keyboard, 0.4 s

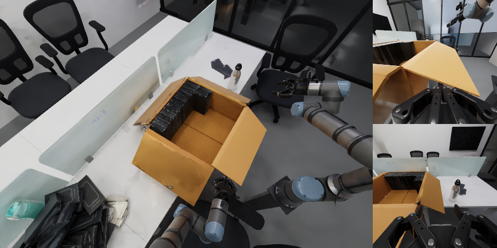R 526 778 693, -73 50 47, 54 0 84, 87. L 221 958 224, 35 37 86, 93 0 -38, 0. Camera 1107, 0 87 50, 100 0 0

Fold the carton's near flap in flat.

L> a1 r23 w1
